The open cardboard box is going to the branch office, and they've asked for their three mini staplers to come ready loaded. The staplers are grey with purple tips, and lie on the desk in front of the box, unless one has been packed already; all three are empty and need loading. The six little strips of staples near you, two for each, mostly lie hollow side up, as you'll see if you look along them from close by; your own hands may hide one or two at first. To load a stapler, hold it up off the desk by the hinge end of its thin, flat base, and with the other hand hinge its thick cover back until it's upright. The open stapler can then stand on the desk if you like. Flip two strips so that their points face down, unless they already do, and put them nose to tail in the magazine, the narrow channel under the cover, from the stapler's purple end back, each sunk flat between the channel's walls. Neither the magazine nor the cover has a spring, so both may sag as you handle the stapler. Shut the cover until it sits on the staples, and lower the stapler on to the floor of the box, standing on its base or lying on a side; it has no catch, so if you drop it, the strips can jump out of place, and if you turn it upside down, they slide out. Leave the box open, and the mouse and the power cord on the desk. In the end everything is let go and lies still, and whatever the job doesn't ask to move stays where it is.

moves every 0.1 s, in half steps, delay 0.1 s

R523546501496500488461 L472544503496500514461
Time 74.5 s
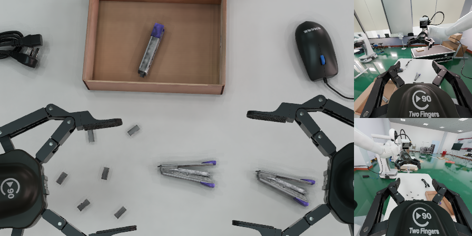C576 R512616271402511518517493598099e617617204 L494621269598511516515506401099e388619204

R547592505492502473461 L445588507492498526461
R559612508490504467471 L431606510492496533471
R560608506490502467490 L430604509492496533490e477454502
R559610505490502467500e517460504 L430604509492496533500e481454504
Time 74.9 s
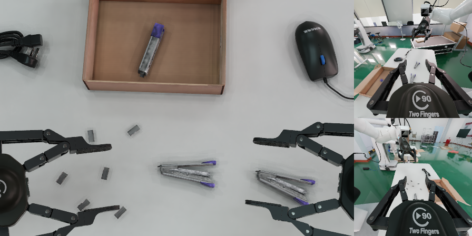C576 R521635272406529518517495598061e619613204 L483639269594529516515503401062e386615205

R558606507493504467500e516460501 L426600514492496533500
R563604510492506468500 L427600512493496532500
R561608509492504468500 L431600510493496532500
R558610507490504467500 L430604509492496533500e494474508
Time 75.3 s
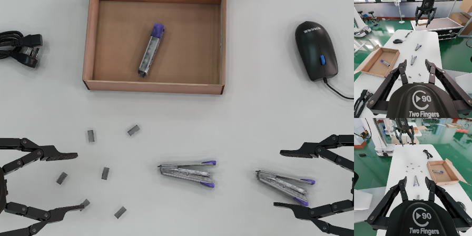C576 R533658273416551517519498598060e621607205 L469660271585551516517502402061e384608206

R555608508490504467500e501482513 L428602510492496533500e495472511
R555608508492504468500e500484514 L428598515493494532500
R560604511495504468500 L429600513493494532500
R536560507498502482500 L460560507497498519500
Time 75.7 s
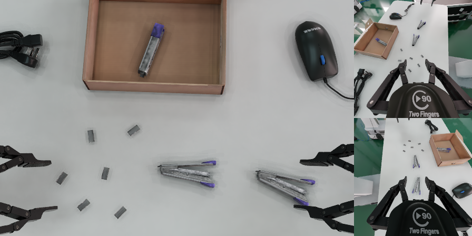C576 R545682274431570515521500598060e621605207 L454682272570570514520500402061e383605208

R506516502 L489516505
L502498504
hold
hold
